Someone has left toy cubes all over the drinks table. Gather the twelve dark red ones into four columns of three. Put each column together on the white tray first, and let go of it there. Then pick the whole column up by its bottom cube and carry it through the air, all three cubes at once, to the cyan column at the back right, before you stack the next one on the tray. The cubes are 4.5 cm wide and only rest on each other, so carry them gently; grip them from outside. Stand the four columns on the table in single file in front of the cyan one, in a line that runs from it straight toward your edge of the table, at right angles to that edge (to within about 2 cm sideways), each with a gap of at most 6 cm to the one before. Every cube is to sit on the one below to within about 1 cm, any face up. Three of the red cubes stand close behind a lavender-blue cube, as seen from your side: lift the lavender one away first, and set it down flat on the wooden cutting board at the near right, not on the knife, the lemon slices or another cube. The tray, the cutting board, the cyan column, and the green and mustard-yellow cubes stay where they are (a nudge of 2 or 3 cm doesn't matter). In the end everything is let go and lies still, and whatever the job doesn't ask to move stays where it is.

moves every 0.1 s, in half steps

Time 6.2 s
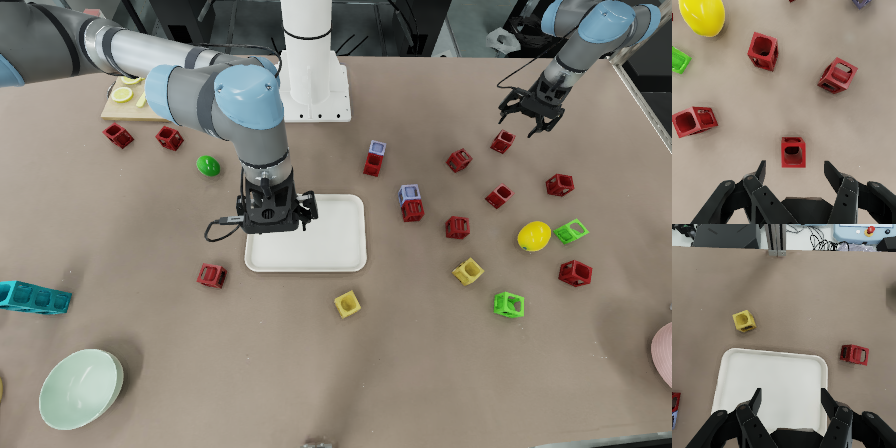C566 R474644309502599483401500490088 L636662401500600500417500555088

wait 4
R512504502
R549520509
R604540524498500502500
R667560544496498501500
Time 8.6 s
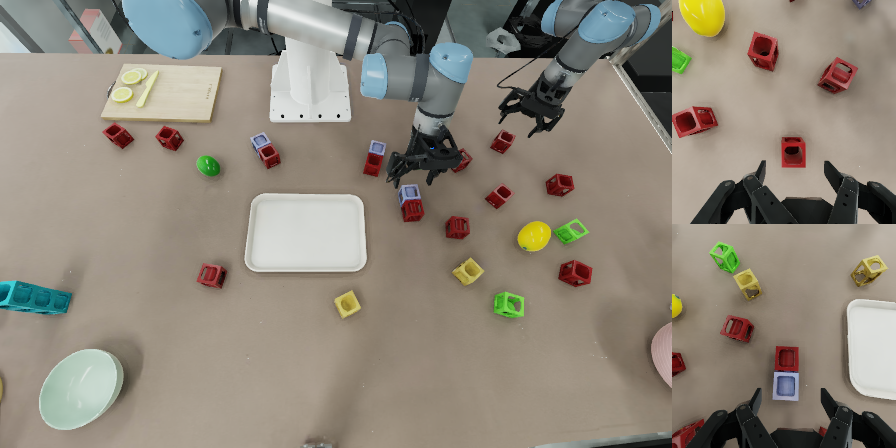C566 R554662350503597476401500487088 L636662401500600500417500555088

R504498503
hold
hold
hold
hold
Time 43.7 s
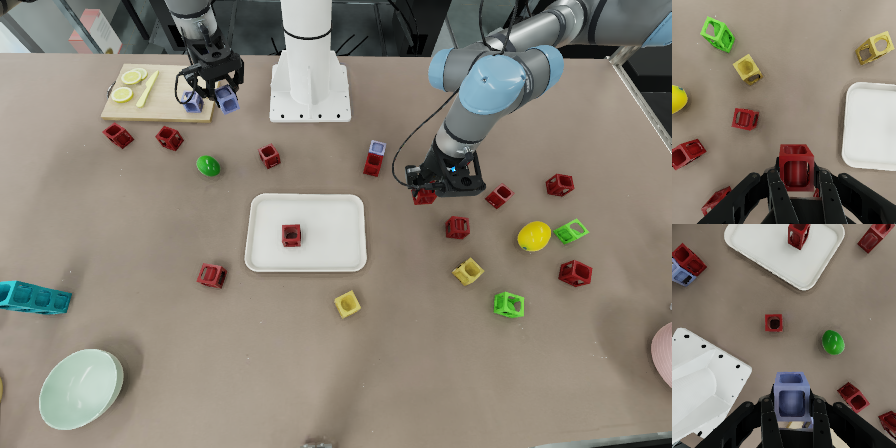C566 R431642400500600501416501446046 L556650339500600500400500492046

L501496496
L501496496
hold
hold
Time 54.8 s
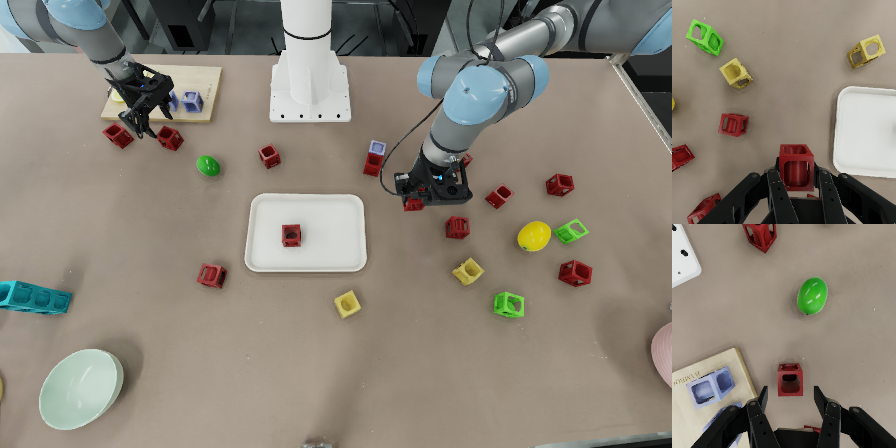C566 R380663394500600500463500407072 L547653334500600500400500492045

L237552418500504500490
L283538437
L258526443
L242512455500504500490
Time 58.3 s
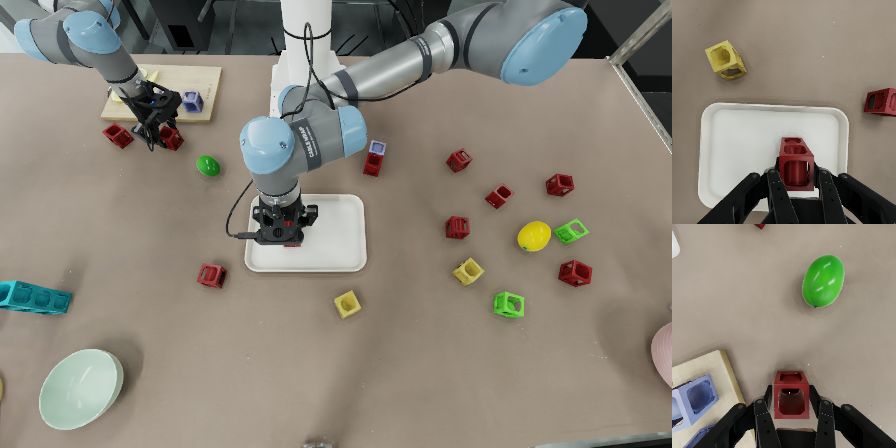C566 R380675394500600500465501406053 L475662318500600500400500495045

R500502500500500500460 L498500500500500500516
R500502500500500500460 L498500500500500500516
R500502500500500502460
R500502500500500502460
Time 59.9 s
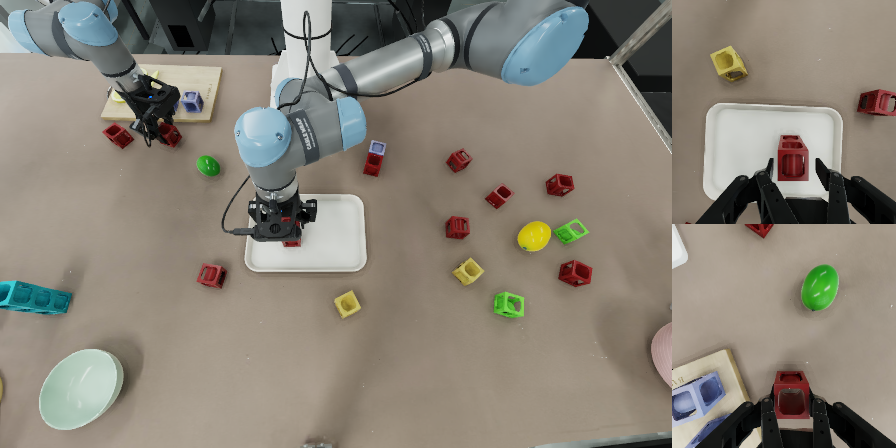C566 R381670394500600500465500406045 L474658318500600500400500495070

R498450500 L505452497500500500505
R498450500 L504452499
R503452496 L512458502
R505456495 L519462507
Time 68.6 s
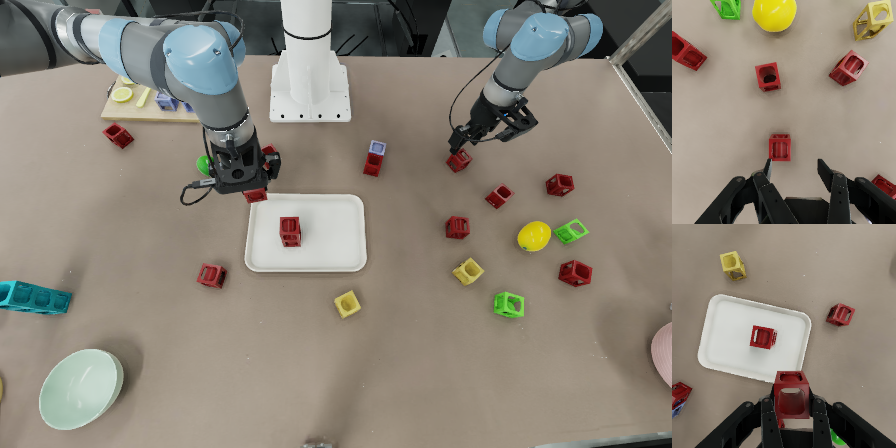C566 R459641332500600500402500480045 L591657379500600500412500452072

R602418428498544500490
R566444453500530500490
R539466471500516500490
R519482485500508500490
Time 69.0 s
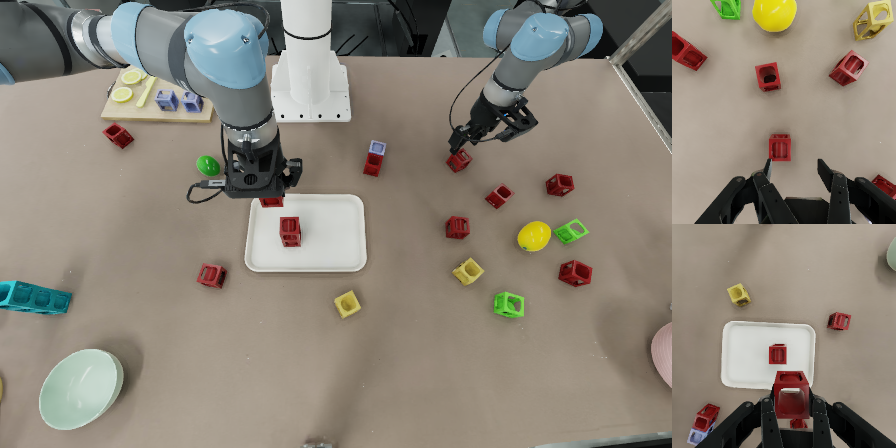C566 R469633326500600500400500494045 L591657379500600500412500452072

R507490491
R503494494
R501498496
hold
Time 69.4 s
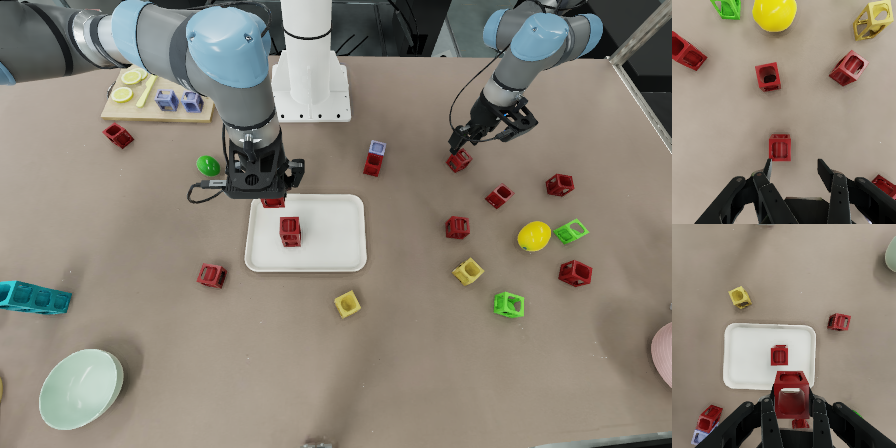C566 R469632325500600500400500495045 L591657379500600500412500452072

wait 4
R505508497 L506508503
R507518493 L511514506
R510526489 L517520509
R514532486 L521526511
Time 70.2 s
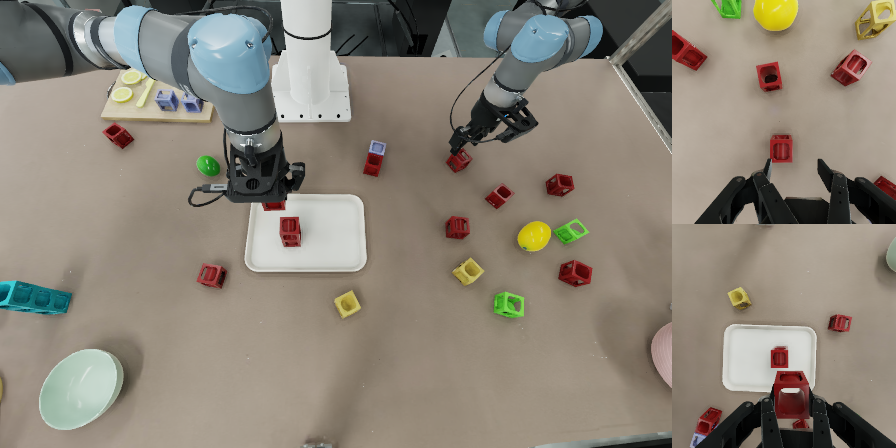C566 R470634324500600500400500495045 L592658380500600500412500452072

R516536486 L525528512
R518538487 L525530512
R518538487 L525530512
R518538487 L523530512
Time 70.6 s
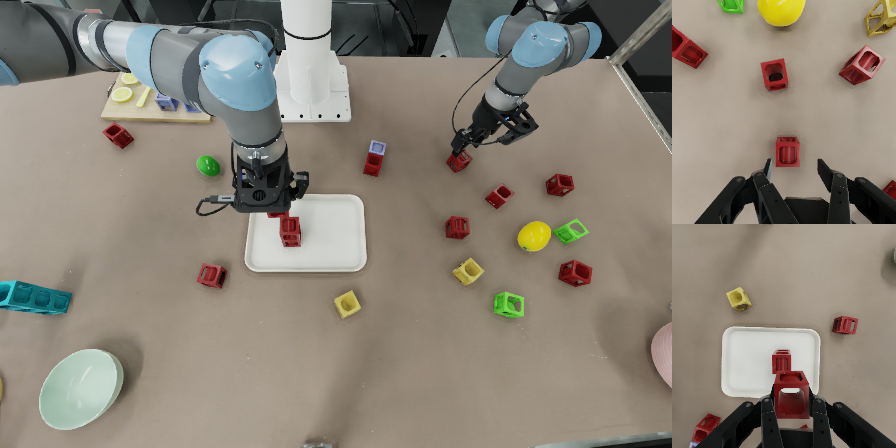C566 R472638322500600500400500495045 L595662381500600500412500452072

R518538487 L517532511
R519538485500502500490 L511536508
R519538485 L505538505
R519538485 L504540503
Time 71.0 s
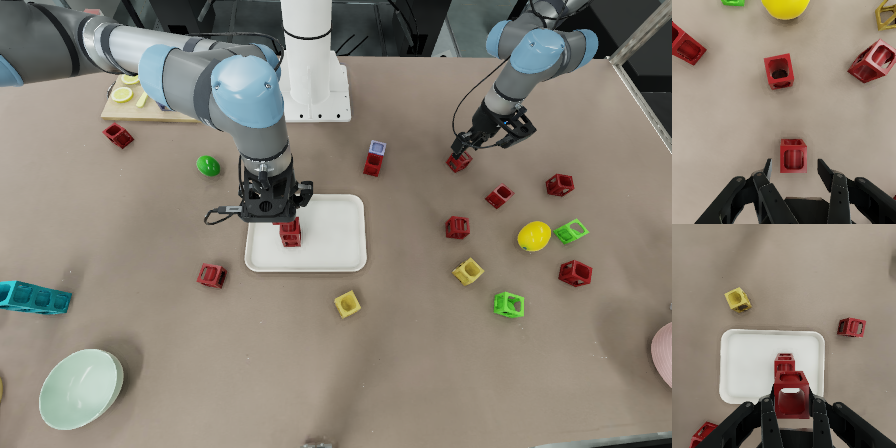C566 R473642320500600500400500496045 L597666382500600500412500452072

R518538487 L500540502
R516540488 L498540500
R513536492 L498540500
R509534495 L498540500
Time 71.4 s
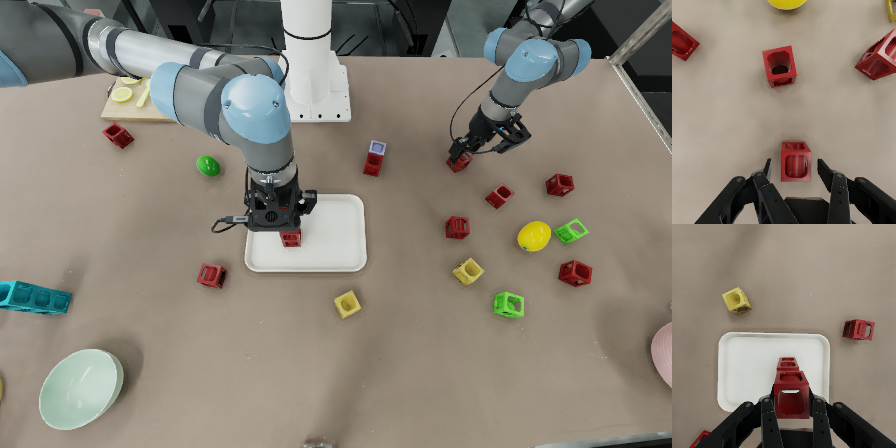C566 R475647318500600500400500496045 L597671382500600500412500452072

R506528499 L498536502500502500488
R504524501 L498534502500502500488
R504518503 L496522501500502500488
R503512505 L496512499
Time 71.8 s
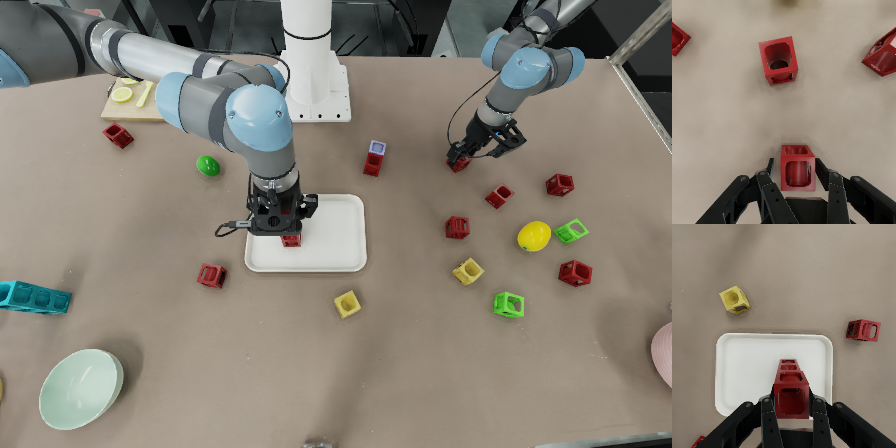C566 R475650317500600500400500496045 L597674382500600500412500453063

R503508505502498500517 L496506499500500500460
R501506504502498500517 L496502499500500500460
R501504504502498500517 L498500500500500500460
R501502504500500500517 L498500502500500500460
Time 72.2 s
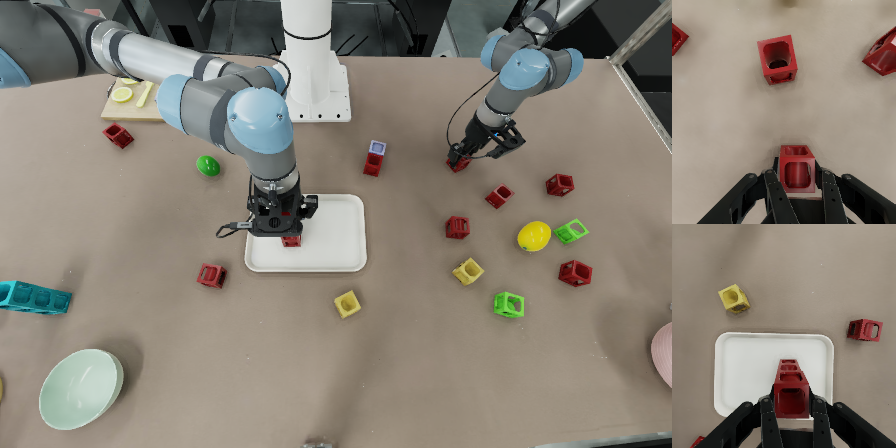C566 R475650317500600500400500496054 L597675382500600500412500453048

R502502502500500500515 L498500502500500500460
L498498502500500500460
L498498502500500500460
L498498502500500500460
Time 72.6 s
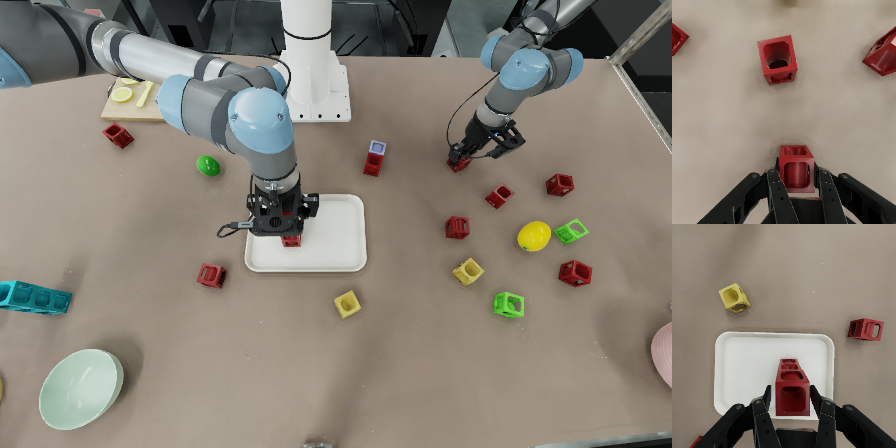C566 R476651318500600500400500496062 L597675382500600500412500453046

hold
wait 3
R498500510488500498510 L502490500
R499502522476500498510 L502482500
R497504532464500499510 L502472500
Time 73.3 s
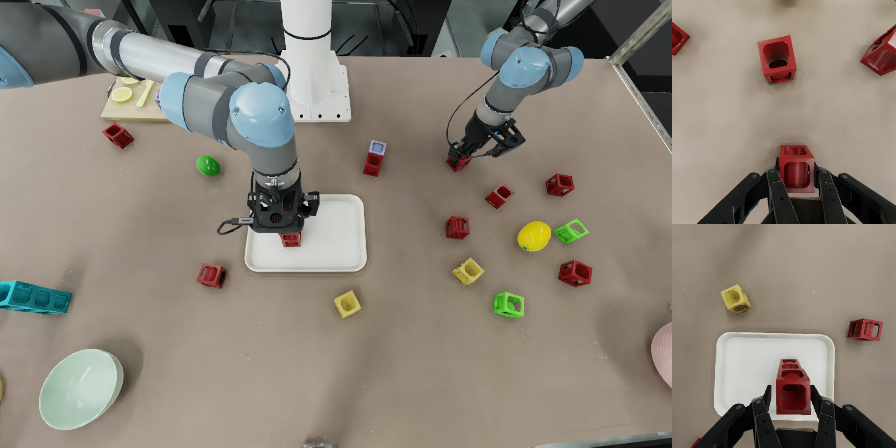C566 R476651319500600496400500496066 L596674382500600500412500453046

R496506538458500498510 L502466498
R498508540452500497500 L502462498
R498510542452500497500 L500460498
R498516540450500496500 L500460498
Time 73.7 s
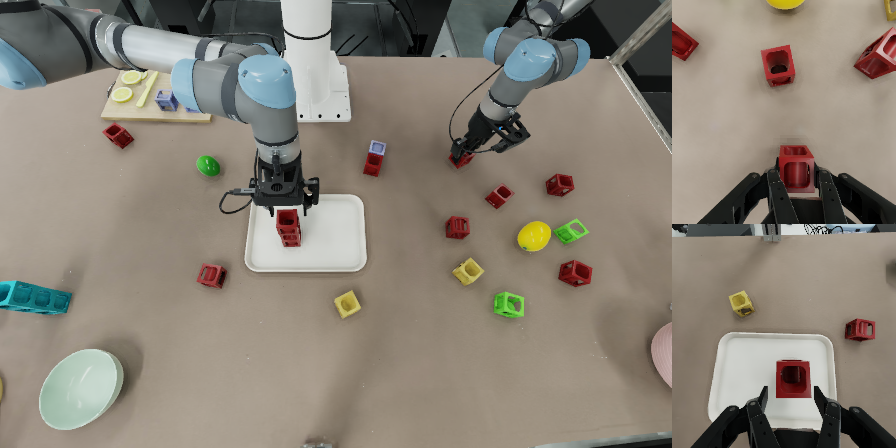C566 R476652323501597477400500496072 L596669382500600500412500453046

R496520538450500496500 L500458498
R497526534450500498500 L502458500
R497528530450500498500 L502460500
R499522522462500498500 L502468500
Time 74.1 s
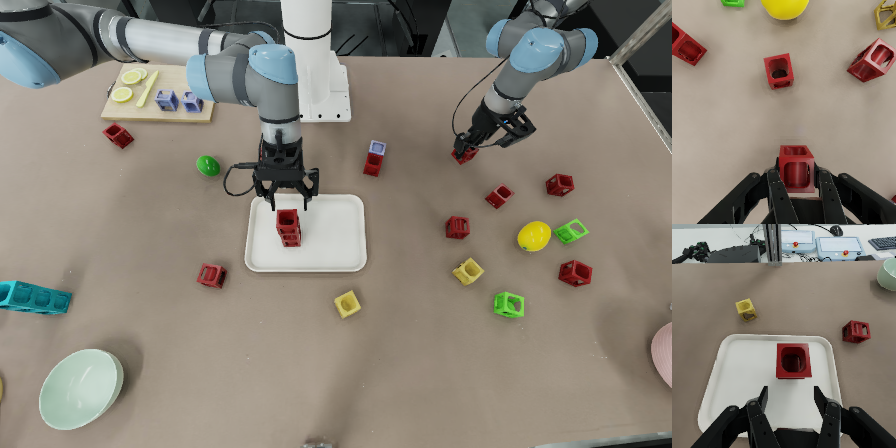C566 R476655327502590457400500496072 L596664382500600500412500453046

R497524518464500499500 L502472498
R498524512466500499500 L500472498
R498524510468500499500 L500474498
R497526508468500499500 L500474498
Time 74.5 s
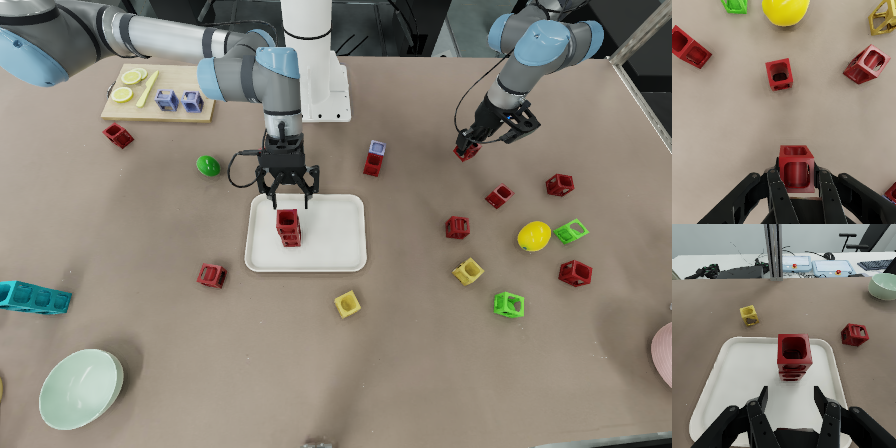C566 R476657329502583445400500496072 L596661382500600500412500453046

R497528506470500499500 L500476500
R495528503472500498500 L502478500
R496526501476500498500 L502480500
R496524501478500499500 L502482500
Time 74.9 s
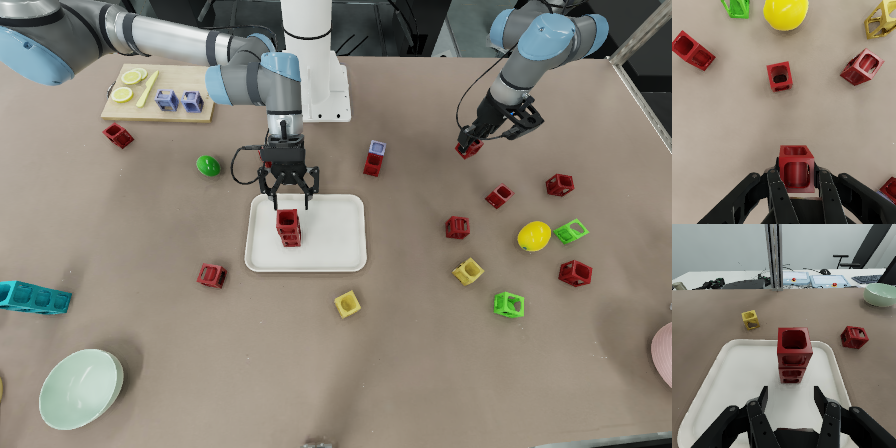C566 R476660329503576435400500496072 L596658382500600500412500453046

R496522499480500499500 L500482498
R496520499480500501500 L500484498
R496518499482500501500 L500486498
R496516499484500502500 L500486498
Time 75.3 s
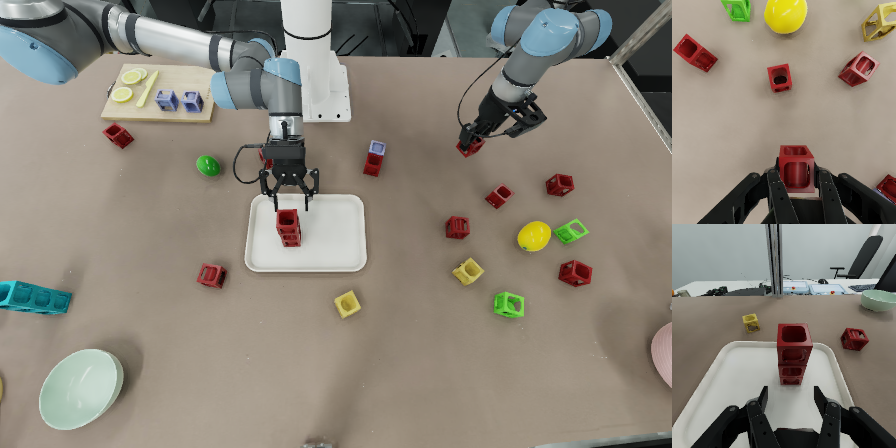C566 R476663329503570429400500496072 L596656382500600500412500453046

R498516500486500500500 L502488500
R498514500488500500500 L502490500
R498512500490500500500 L502490500
R496512499490500500500 L500492498
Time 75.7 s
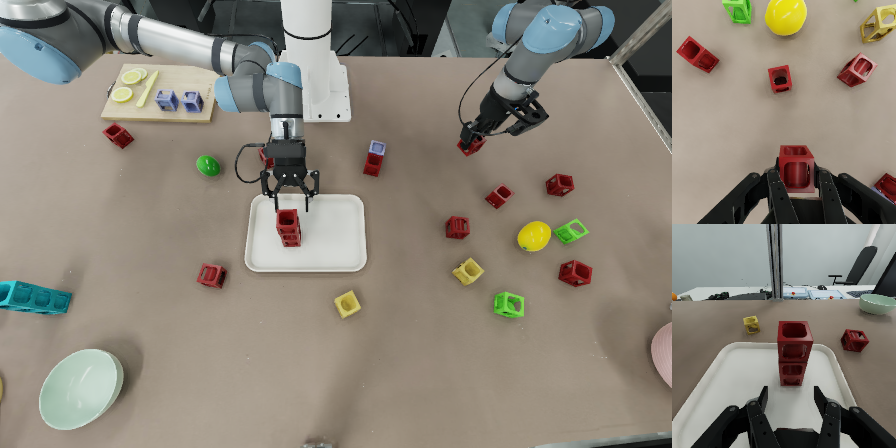C566 R476664329503566425400500496072 L597655382500600500412500453046

R496512499490500500500 L500492498
R496512497490500500500 L500492498
R496512497492500501500 L500492498
R496510497492500501500 L500492500
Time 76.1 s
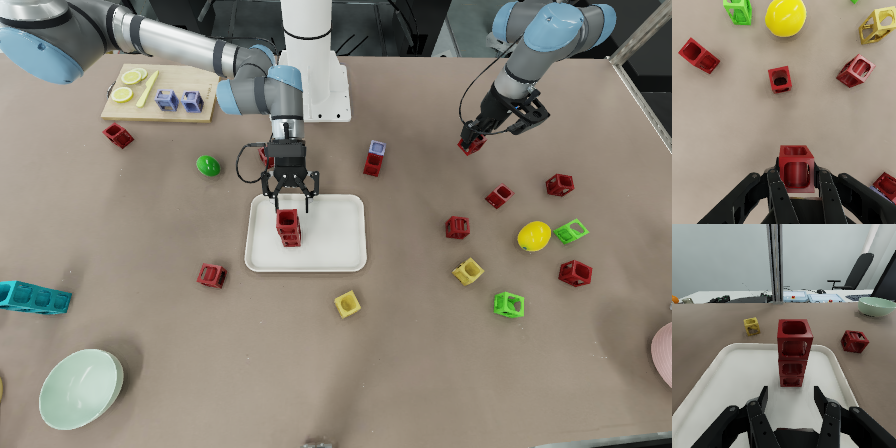C566 R476665329503563423400500496072 L596654382500600500412500453046

R496510497492500501500 L502492500
R496510497492500501500 L502492500
R498510500492500501500 L502494500
R498510500492500499500 L500494498
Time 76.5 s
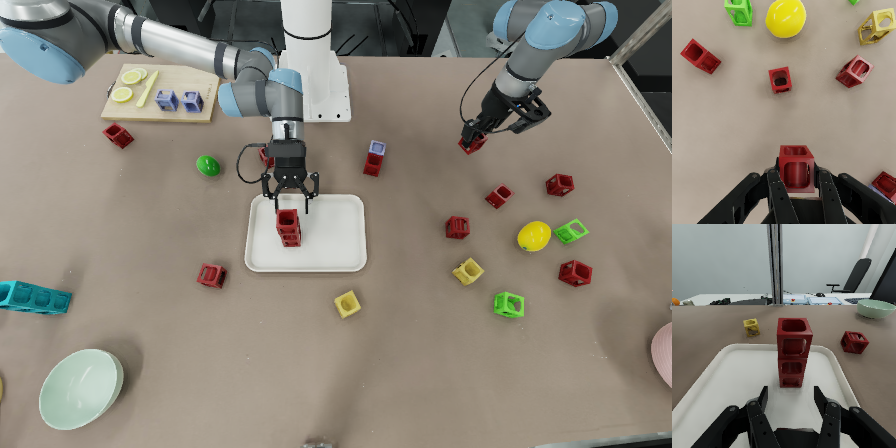C566 R476666329503560420400500496072 L597653382500600500412500453046

R498510500492500499500 L500494498
R498508498492500499500 L500494498
R498506498 L500494498
R498504500
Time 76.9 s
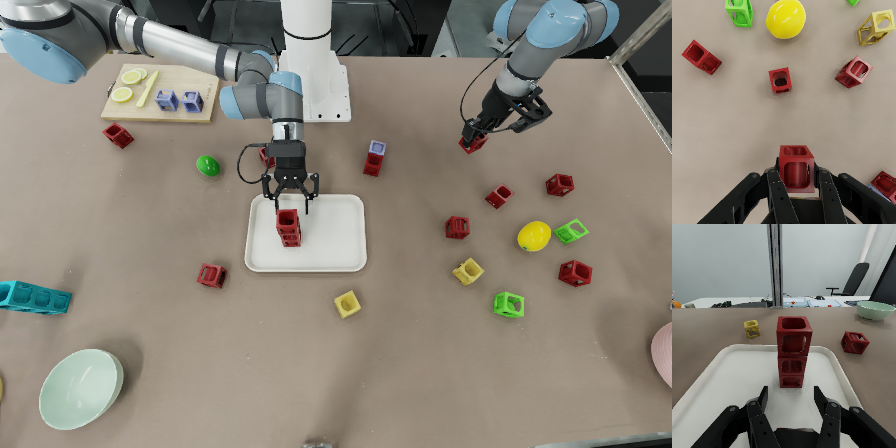C566 R476667329504558419400500496072 L597653382500600500412500452046

R498504500
hold
hold
hold
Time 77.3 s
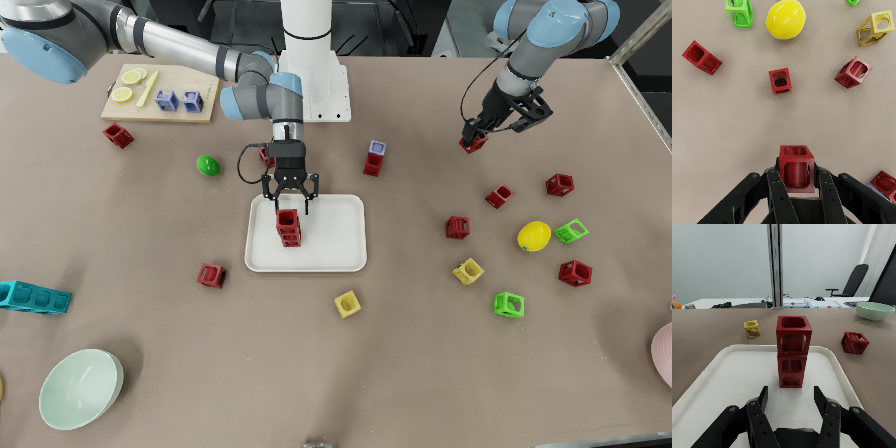C566 R476667329504557418400500496072 L597652382500600500412500453045

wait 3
R500506490
R499512482
R500518472
R501520464
R502522462
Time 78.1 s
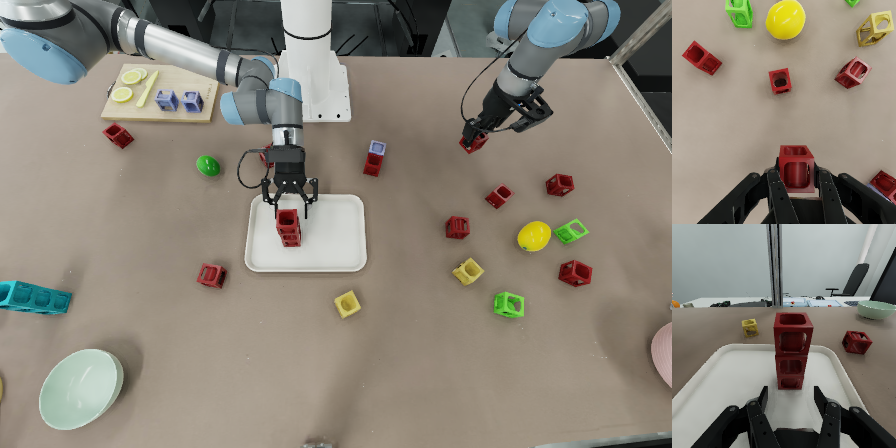C566 R475670326504557418400500496072 L597652382500600500412500453046

R502524460
R502524460
R502524458
R504520462500498500488
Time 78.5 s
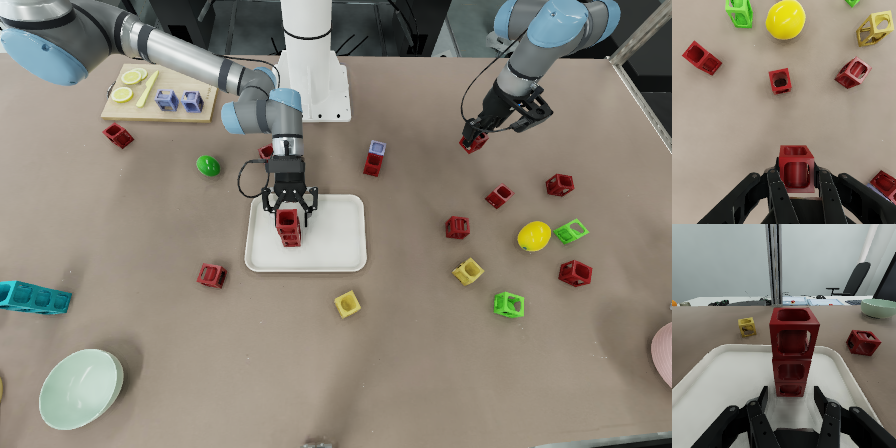C566 R475673322504557418400500496072 L597652382500600500412500453046

R503518466500498500488
R504510476500498500488
R502504486
R503500492500500500460
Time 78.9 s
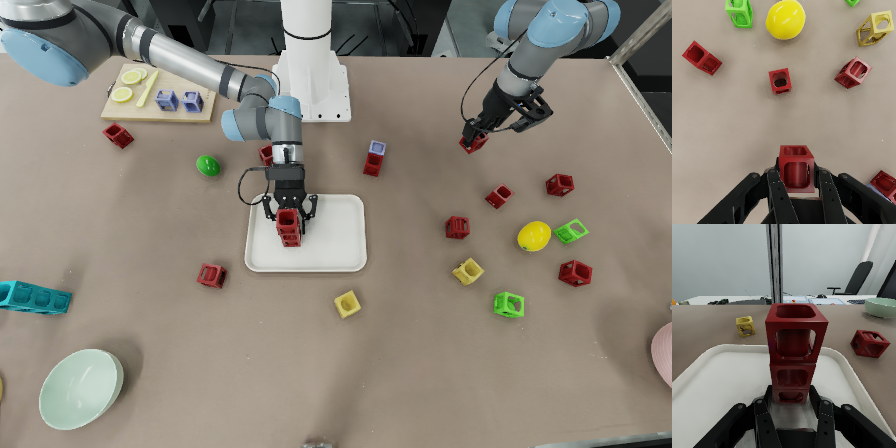C566 R475675319504558418400500495059 L597652382500600500412500453046

R503496496500500500460
R503496496500500500460
R503496496500500500460
R503496496500500500460
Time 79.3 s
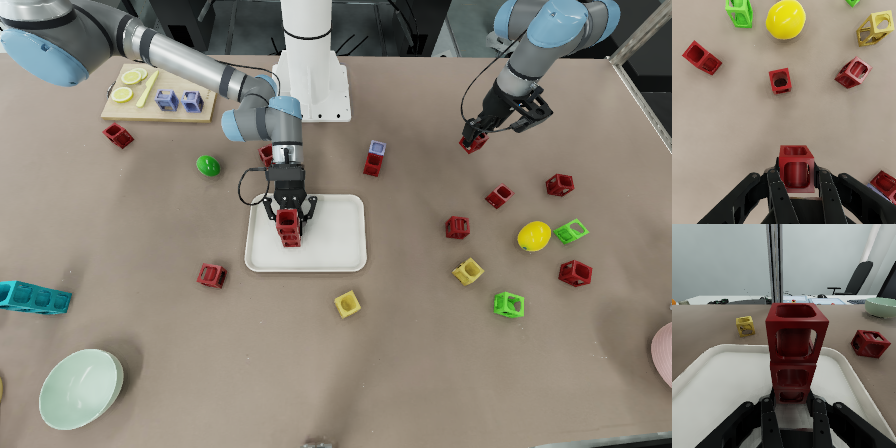C566 R475675319504558418400500495045 L597652382500600500412500453046

R503496496500500500460
R503496496500500500460
R502496498500500500460
hold
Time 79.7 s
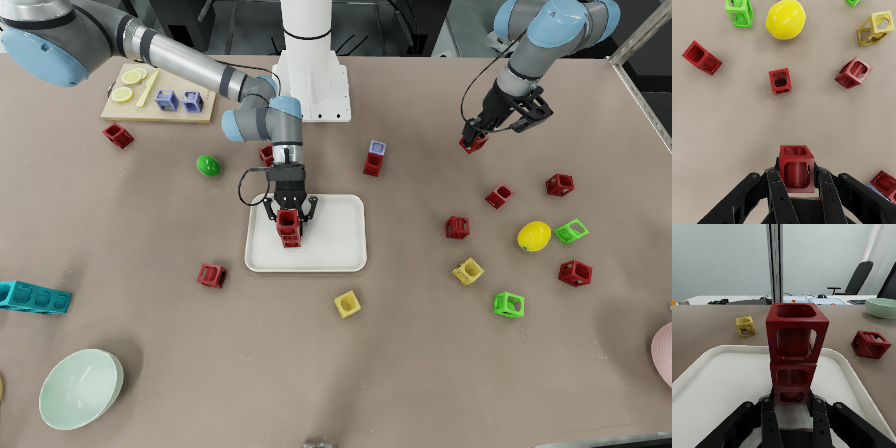C566 R476675319504558418400500495045 L597652382500600500412500453046

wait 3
R500490500
R500478500
R498470500
R496464499
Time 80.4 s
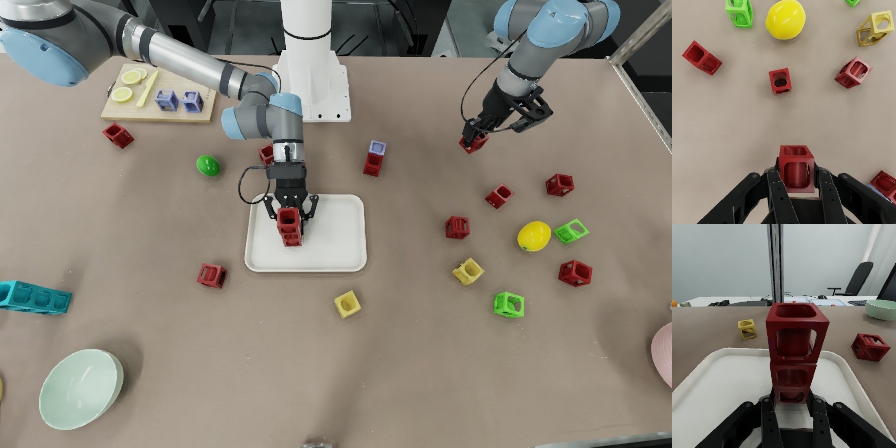C566 R476672319504558418400500495045 L597652382500600500412500453045

R494460501
R496458501
R496458501
R496458499
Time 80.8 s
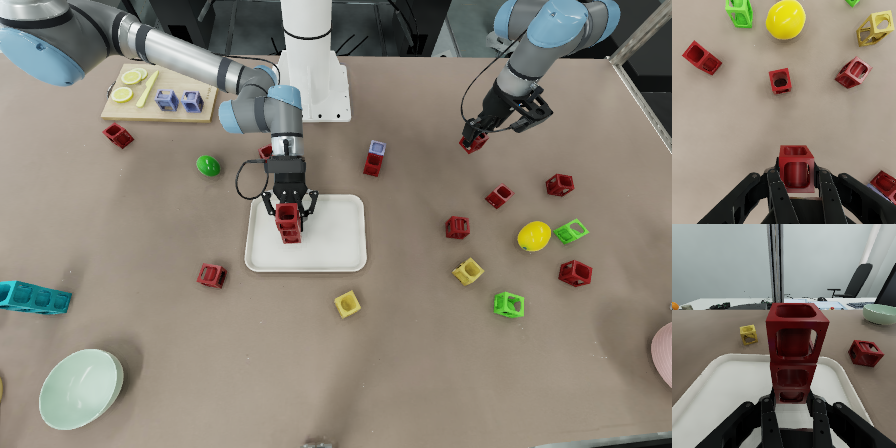C566 R476667319504558418400500495045 L597652382500600500412500453045

R492460499
R488460498
R484460498
R480460497
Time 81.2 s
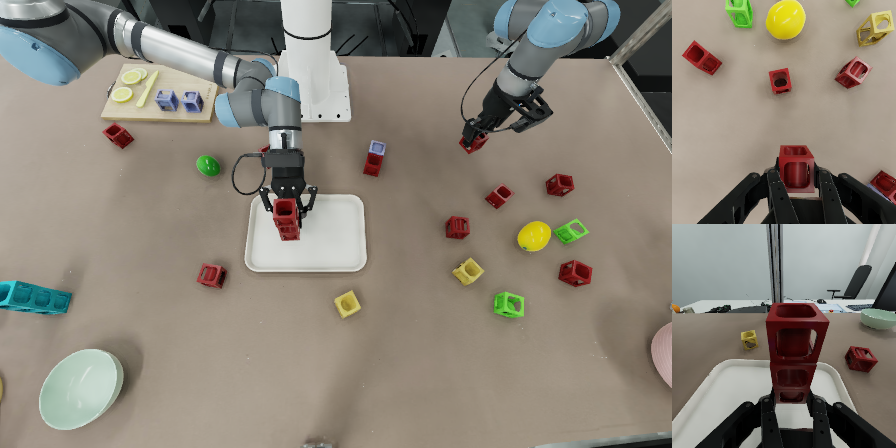C566 R475661319504558418400500495045 L597652382500600500412500453045

R478460497
R478460497
R478462497
R478462497
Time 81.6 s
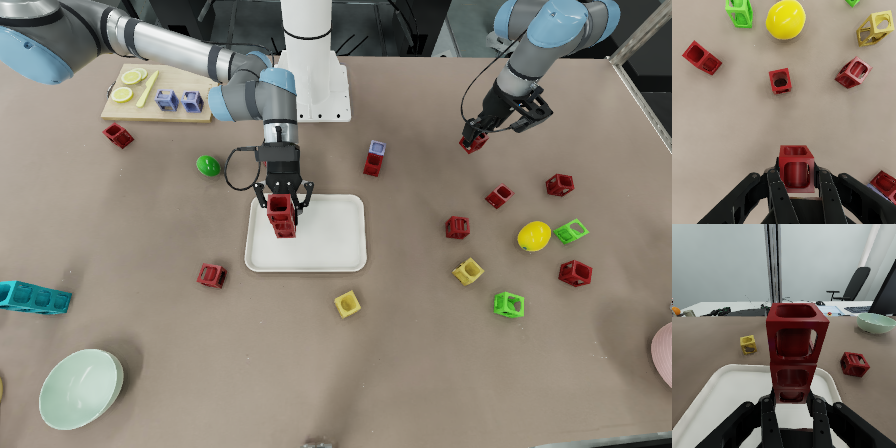C566 R473656318504558418400500495045 L597652382500600500412500453045

R478462497
R478462497
R478460497
R478460499
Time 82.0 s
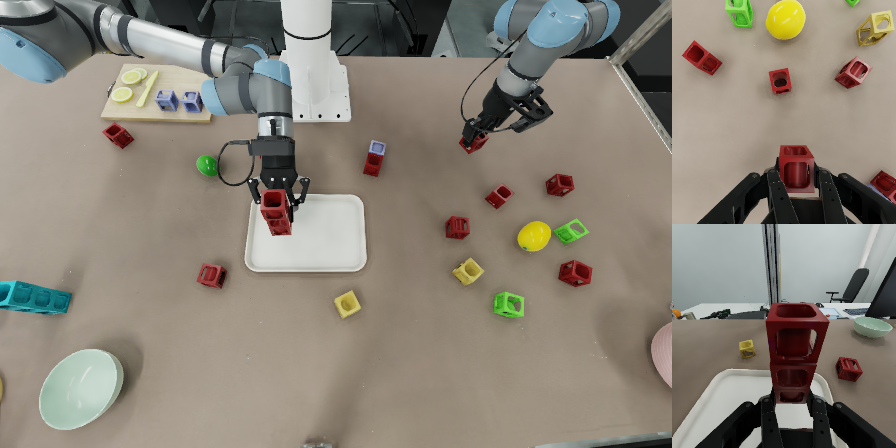C566 R471651318504558418400500495045 L597652382500600500412500453045

R484470500
R488482500
R492492499
R494498499
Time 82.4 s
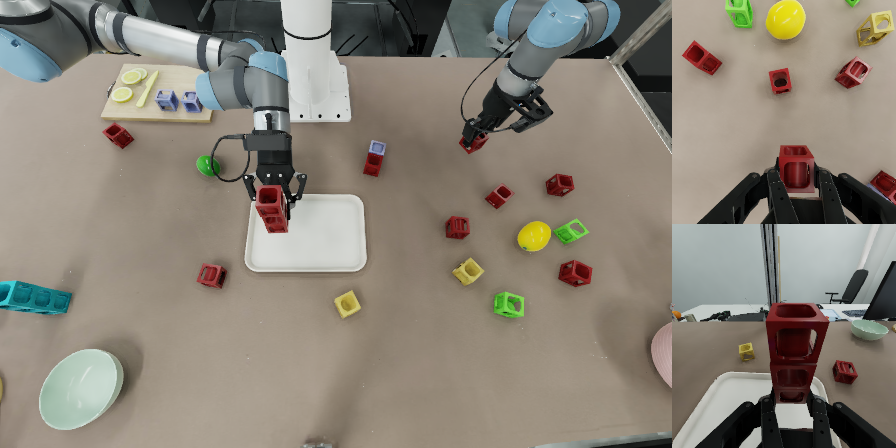C566 R470648318504558418400500495045 L597652382500600500412500453045

R494500499
R496502499
R496502499
hold
hold
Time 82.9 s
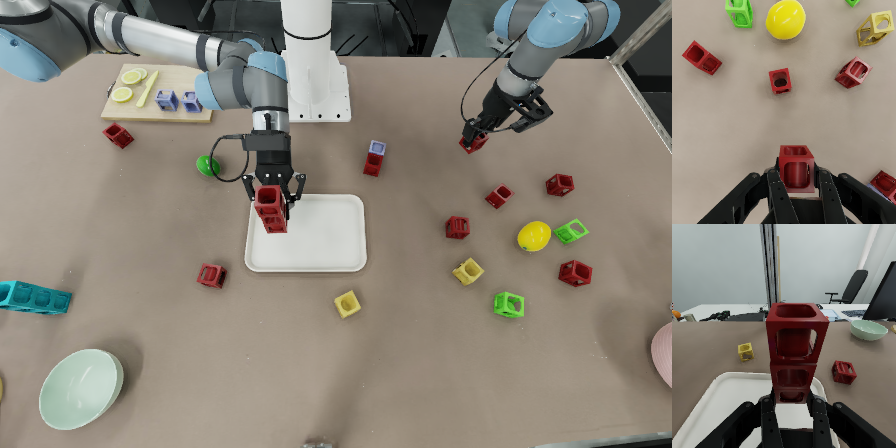C566 R469648318504558418400500495045 L597652382500600500412500453045

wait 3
R475508488500504500490
R403526459500512500490
R296546418500524502490
R309542424500522502490
R210550399500534502490
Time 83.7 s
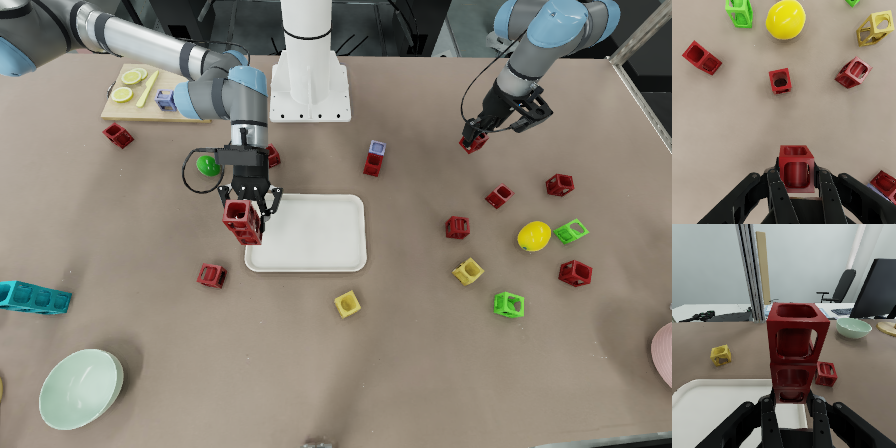C566 R452653310498558418400499502045 L597652382500600500412500453045

R271536423500526500490
R174536410500538500490
R243524433500530500490
R305516452500522500490
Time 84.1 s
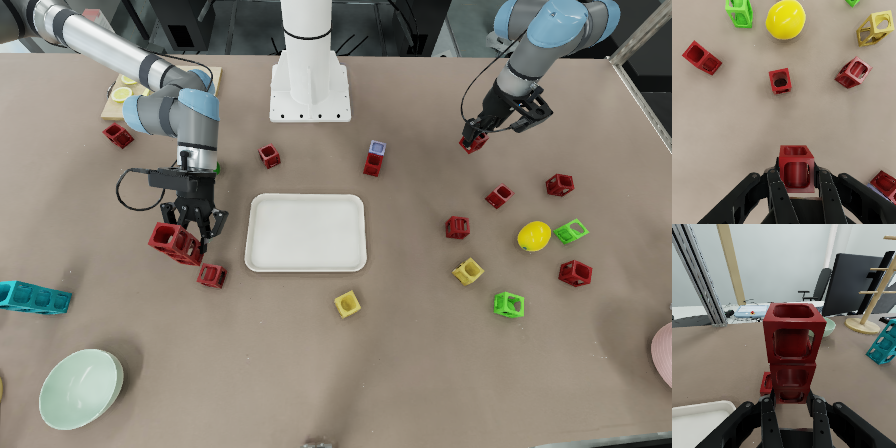C566 R419657300487558419401498515045 L597652382500600500412500453045

R226510452500532500490
R284506467500526498490
R185500468498538498490
R250496478498530498490
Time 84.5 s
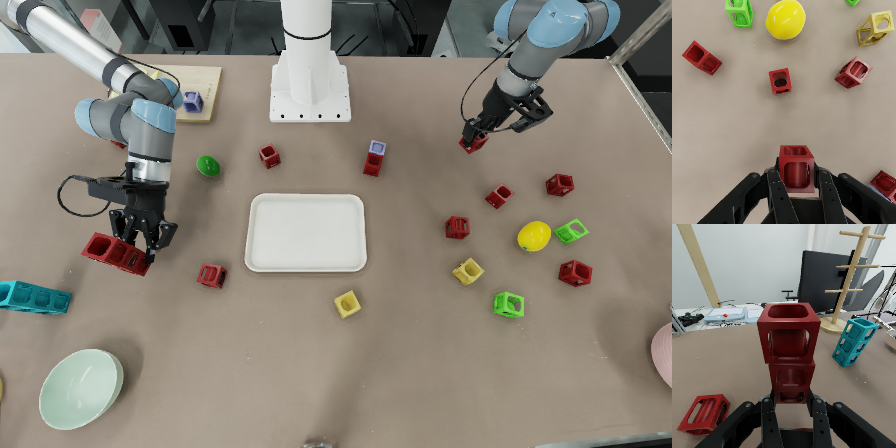C566 R389658295477558422404498527045 L597652382500600500412500453045

R196488490498538498490
R270488497498528498490
R256482507498530498490
R296484511498526498490
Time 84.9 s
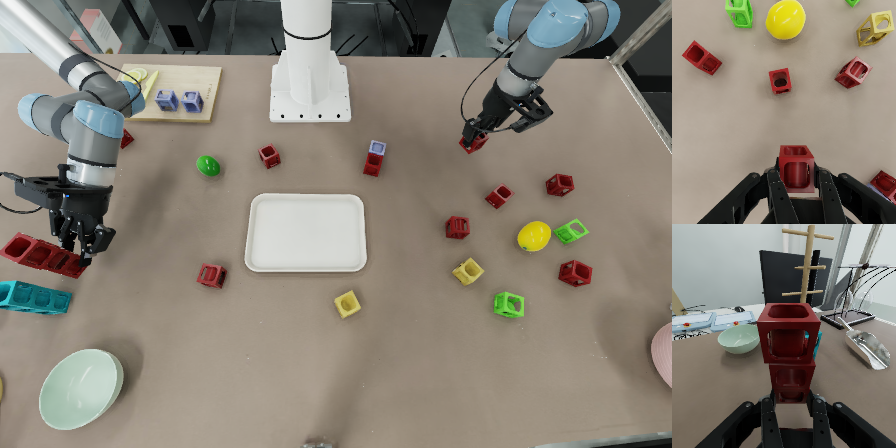C566 R358657294467557425408499540045 L597652382500600500412500453045

R351486512498520498490
R403490510498512498490
R448494506500508498490
R475496502
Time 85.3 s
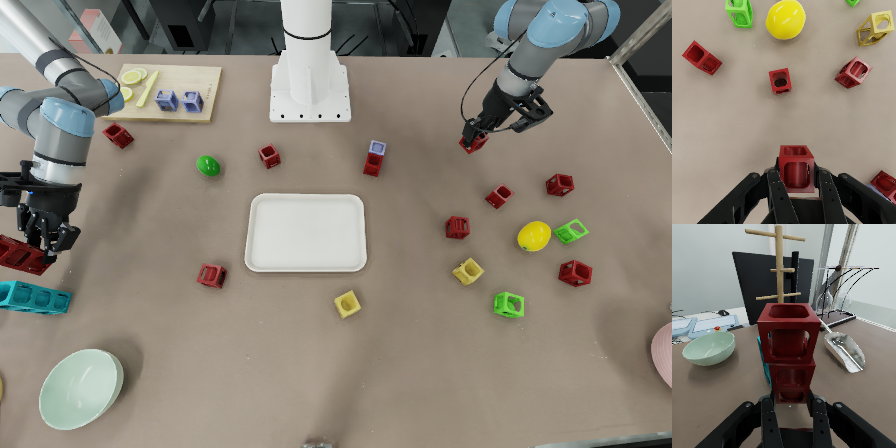C566 R344656296463557427411500545045 L597652382500600500412500453045

R490498500
R496498499
hold
hold
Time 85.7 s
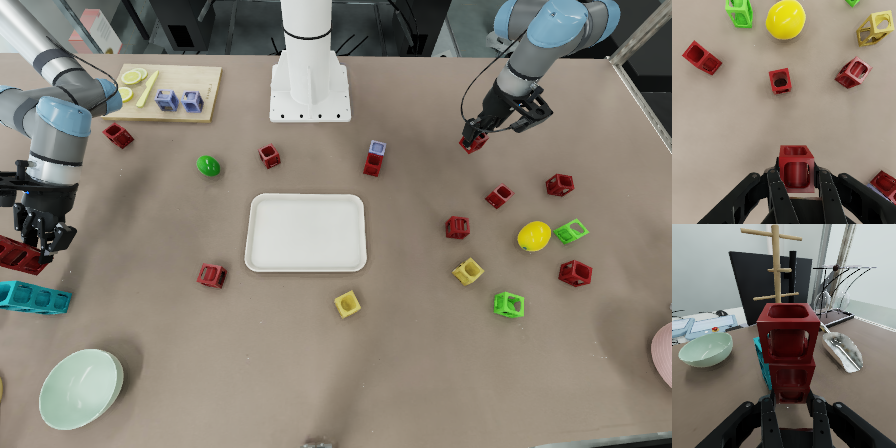C566 R342656296462558428411500546045 L597652382500600500412500453045

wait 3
L493504495
L471512479500504500490
L436524456500508500490
L395534429500514500490
L352538407500518500490
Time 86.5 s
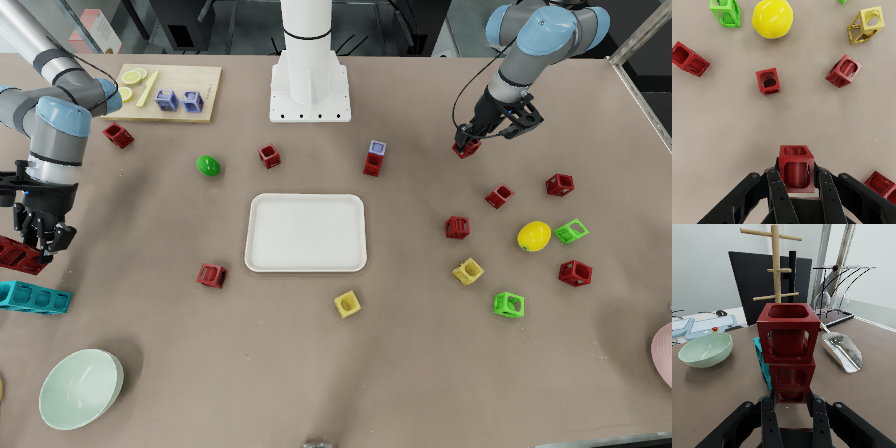C566 R342655296462558428411500546045 L590655377500600500411500455045

L313532387500520500490
L282520376500524500490
L325510403500518500490
L314494405500518500490
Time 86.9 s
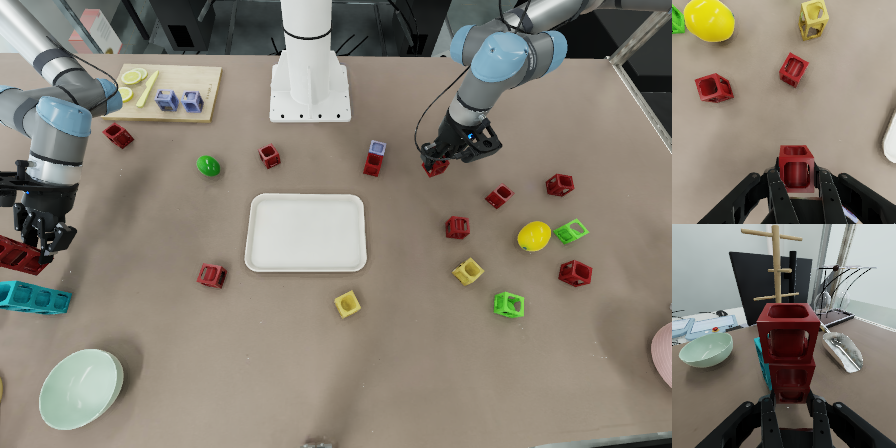C566 R343655296462558428411500546045 L567658364500600500407500463045

L311480411500518500490
L309470412500518500490
L322462422500518500490
L357466440500514500490
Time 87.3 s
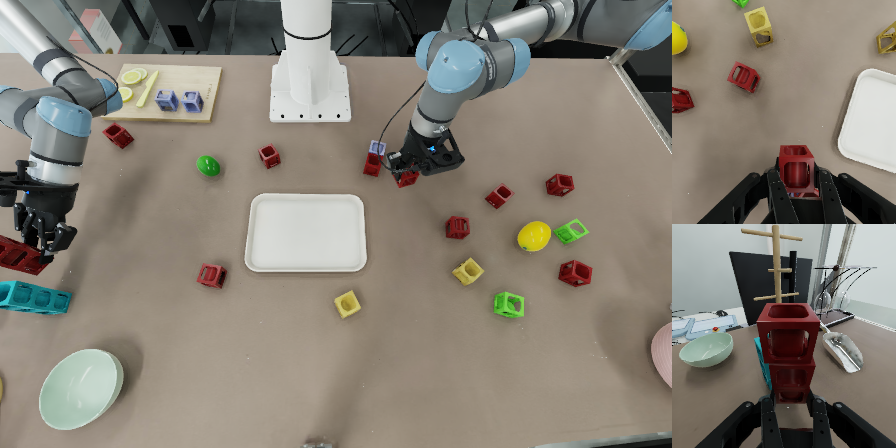C566 R343655296462558428411500546045 L545655354500600500405500470045

L405474461500510500490
L443484477
L471492490
L487496494
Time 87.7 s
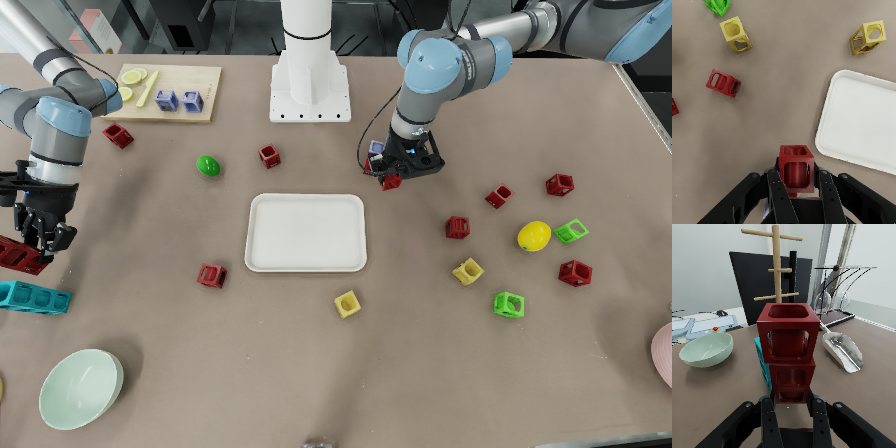C566 R343655296462558428411500546045 L536653350500600500404500473045

L494498497
hold
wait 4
L493504495
L467514477500504500490
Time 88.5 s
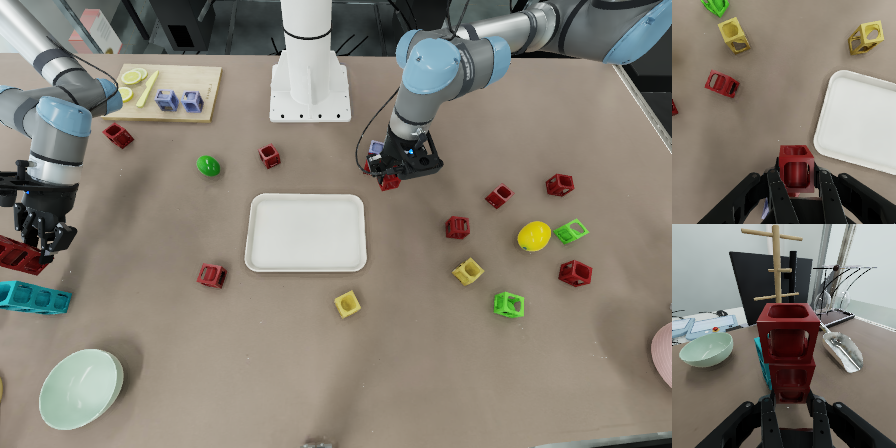C566 R343655296462558428411500546045 L535653349500600500404500473045

L429526451500508500490
L380536423500512500490
L335540398500518500490
L300536381500520500490
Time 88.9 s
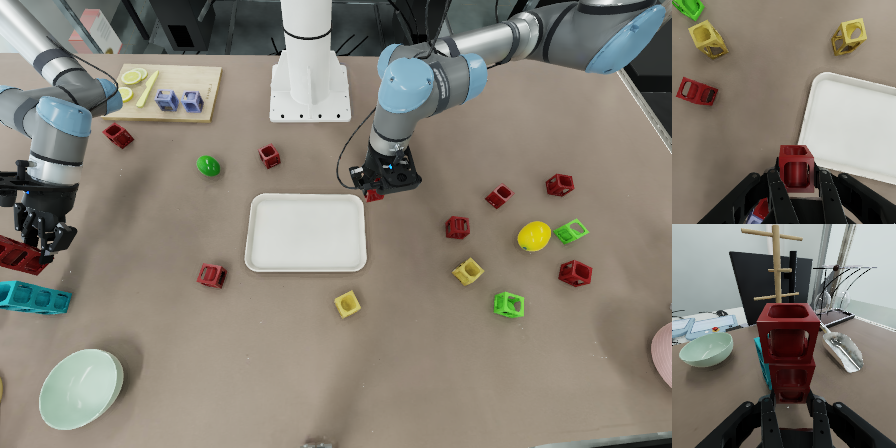C566 R343656296462558428411500546045 L523657341500600500402500478045

L272526374500524500490
L318514404500518500490
L314500407500520500490
L317488415500520500490
